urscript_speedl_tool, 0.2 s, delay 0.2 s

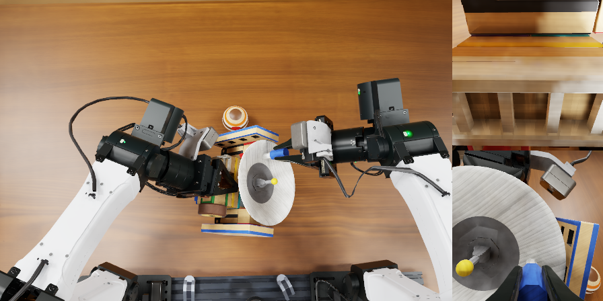R 98 659 208, -88 47 4, -3 -13 99, 17. L -11 726 159, 72 68 -12, 68 -73 -10, 63. Camera 903, 0 95 31, 100 0 0

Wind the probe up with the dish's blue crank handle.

speedl(in_tool([-0.002, 0.000, -0.002, 0.01, -0.01, 0.02]), a=5) # right
rq_move(249) # right
speedl(in_tool([-0.001, -0.001, 0.002, 0.00, 0.00, 0.00]), a=5) # left
rq_move(115) # left
